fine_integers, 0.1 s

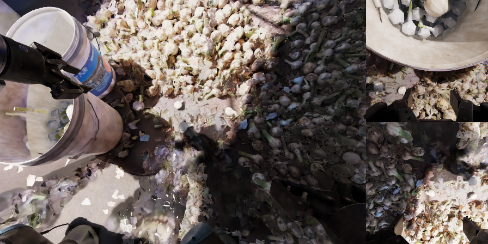R 372 -366 421, 48 -1 -87, 1 100 0, 88. L 594 171 377, 28 -16 -95, 82 56 14, 60. Camera 393 -138 747, 23 3 -97, 4 -100 -2
37190,-36554,42093,164,26359,-41,8758,59376,17054,37748,13372,24795,-160,5999

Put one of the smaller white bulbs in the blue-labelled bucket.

37190,-36554,42097,164,26358,-42,8760,64235,8346,28957,12972,26227,-514,6036
